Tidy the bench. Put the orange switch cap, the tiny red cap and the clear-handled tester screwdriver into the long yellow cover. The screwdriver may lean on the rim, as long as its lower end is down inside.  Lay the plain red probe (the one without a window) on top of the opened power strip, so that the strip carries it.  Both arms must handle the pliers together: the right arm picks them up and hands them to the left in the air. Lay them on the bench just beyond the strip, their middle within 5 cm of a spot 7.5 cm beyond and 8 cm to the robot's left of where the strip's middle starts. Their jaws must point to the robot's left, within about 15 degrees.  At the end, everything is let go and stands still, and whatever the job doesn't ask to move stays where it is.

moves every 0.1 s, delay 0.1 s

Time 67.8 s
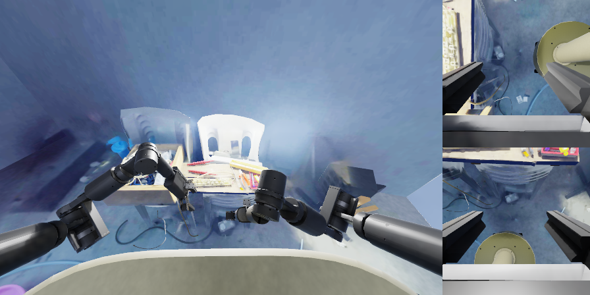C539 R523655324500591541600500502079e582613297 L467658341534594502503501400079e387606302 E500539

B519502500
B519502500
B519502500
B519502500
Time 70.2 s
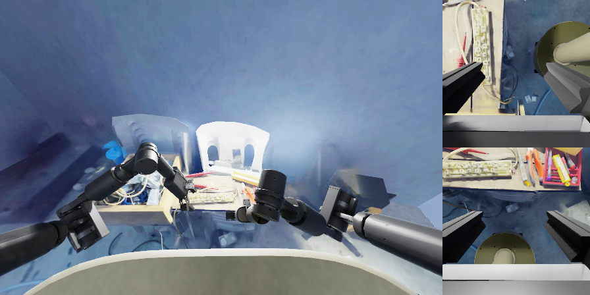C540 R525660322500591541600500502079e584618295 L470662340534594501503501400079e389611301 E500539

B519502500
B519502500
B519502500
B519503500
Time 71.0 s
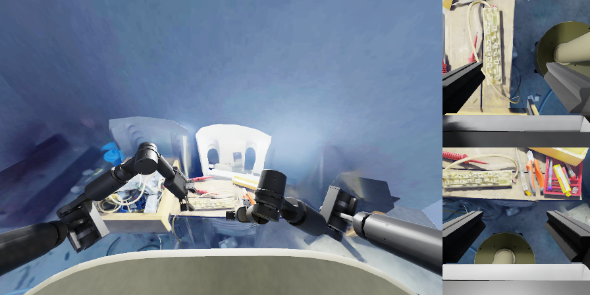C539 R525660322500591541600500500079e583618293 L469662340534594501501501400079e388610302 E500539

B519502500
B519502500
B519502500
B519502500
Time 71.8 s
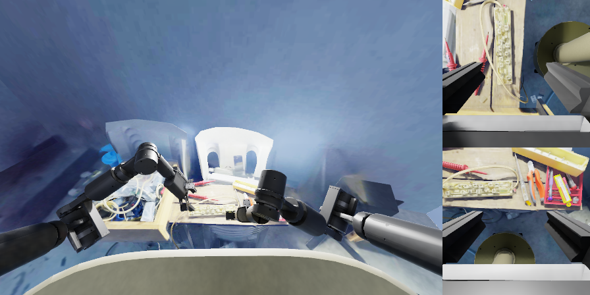C540 R524658324500591541600500502079e582616296 L468661341534594501503501400079e387609303 E500539

B519502500
B519502500
B519502500
B519502500
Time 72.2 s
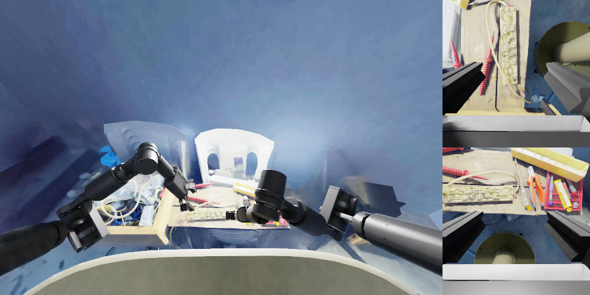C539 R523655325500591541600500502079e581613297 L467658342534594501502501400079e386606304 E500539

B519503500
B519503500
B518503500
B518502500
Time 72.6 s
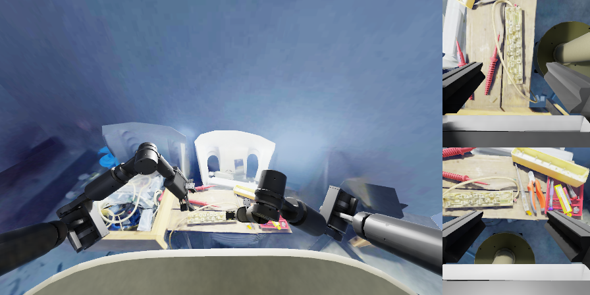C540 R525658319499591541600500502079e584616292 L469660337534594502503501400079e389608297 E500539

B518502500
B519502500
B519502500
B519502500
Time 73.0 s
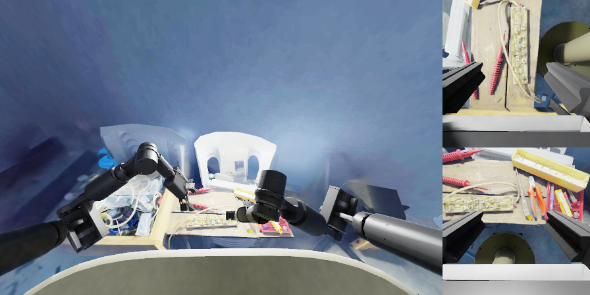C539 R526657324500591541600500501079e585615296 L471660342534594501501501400079e390608304 E500539

B519502500
B519502500
B519502500
B519502500
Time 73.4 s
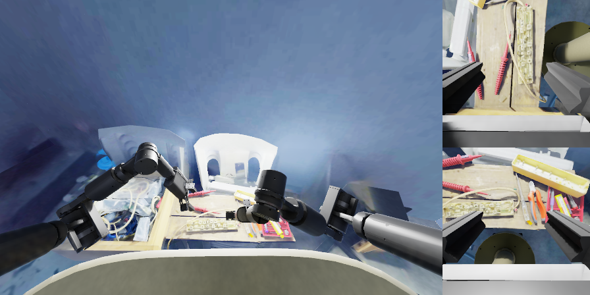C539 R524654324500591541600500500079e582612295 L468656342534594501501501400079e387605305 E500539

B519502500
B519502500
B519502500
B519502500
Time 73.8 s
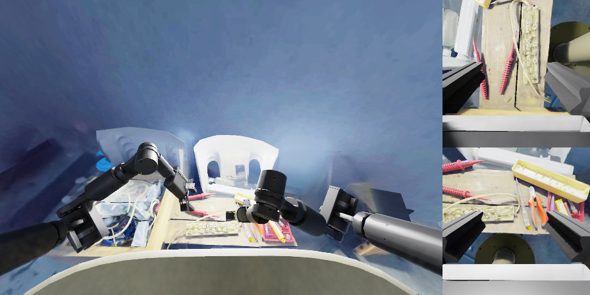C540 R524657321500591541600500501079e582615293 L468659339534594501502501400079e387607301 E500539

B519502500
B514502500
B509502500
hold
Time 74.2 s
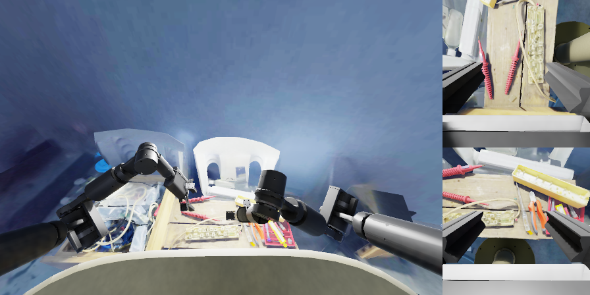C539 R524655325500591541600500501079e582613296 L468658343534594501502501400079e387606304 E500539

hold
hold
hold
R501505503499499500460
R502509506497498500460
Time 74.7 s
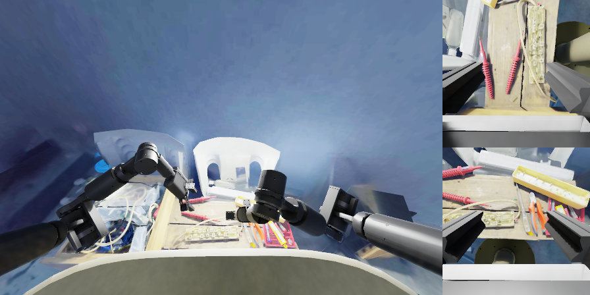C539 R523657322500592540600500501068e583614293 L468659340534594501501501400079e387607302 E500539

R504520513494497500460
R505530519492495499473
R507538524490493499493
R508543527488493499500
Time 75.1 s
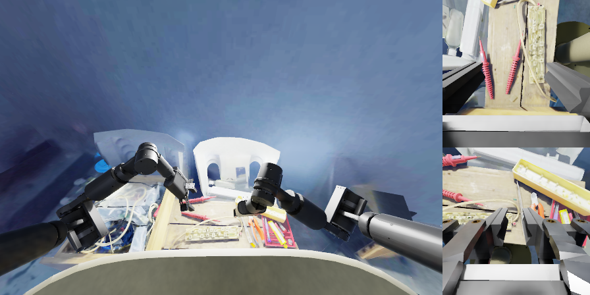C539 R525669330498596529599499510021e588615294 L468659340534594501501501400079e387607302 E500539

R508541526489494499500
R506538524490494499500
R505530520491495499500
R504523516493497500500
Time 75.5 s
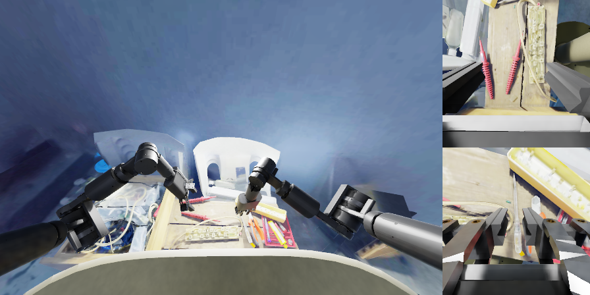C539 R529687340499599513598499520021e591614295 L468659340534594501501501400079e387607302 E500539

R502515510496498500500
R501508506498499500500
R500503503
hold
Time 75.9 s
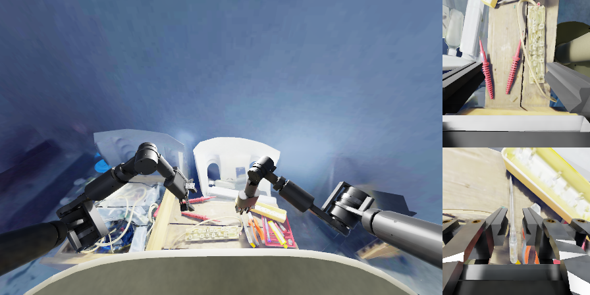C539 R530691343498600508598500522021e589612296 L468659340534594501501501400079e387607302 E500539

hold
hold
R498505500
R496510500500499499500
R495516499
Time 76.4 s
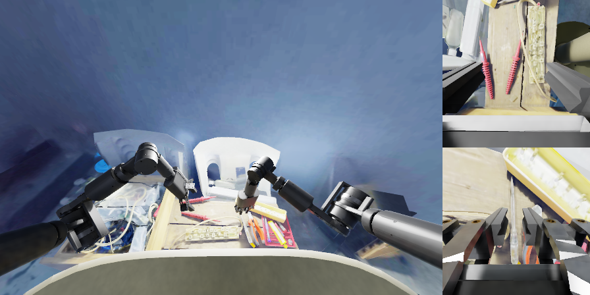C539 R529693343498600508597500522021e588612296 L468659340534594501501501400079e387607302 E500539

R495520499
R497518500
R499515500
R499512500
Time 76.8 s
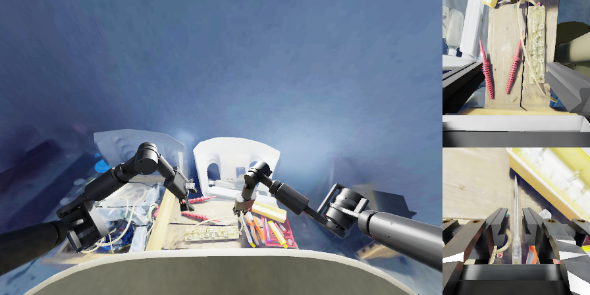C539 R527700344498600509597500523021e585613295 L468659340534594501501501400079e387607302 E500539

R500509500
R500504500
hold
hold
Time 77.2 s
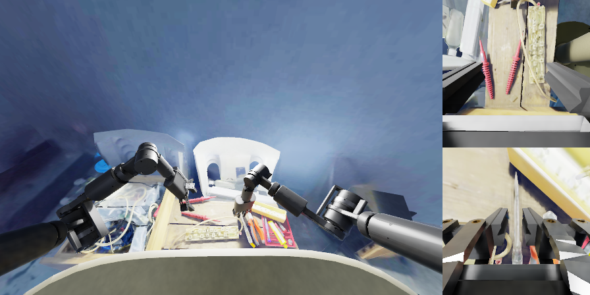C539 R527702344498600509597500523021e585614294 L468659340534594501501501400079e387607302 E500539

hold
R500501500
R500502500
R500503500
R501503500
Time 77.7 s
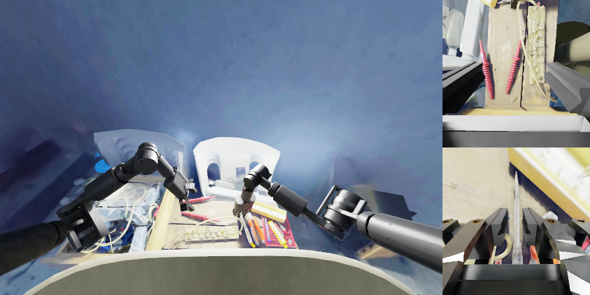C539 R527703344498600509597499523021e585614294 L468659340534594501501501400079e387607302 E500539

R500503500
R500503500
R500500500
R500500500
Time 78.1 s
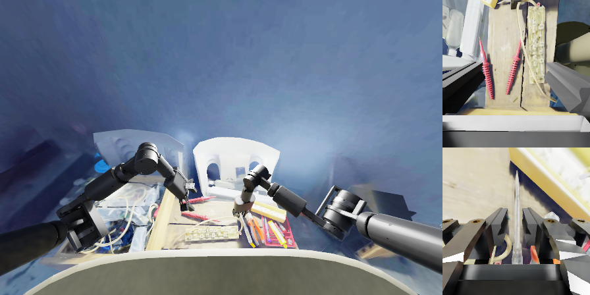C539 R527704344498600509597500523021e584614294 L468659340534594501501501400079e387607302 E500539

R501500500
R501499500
R500499499
R501498499
hold
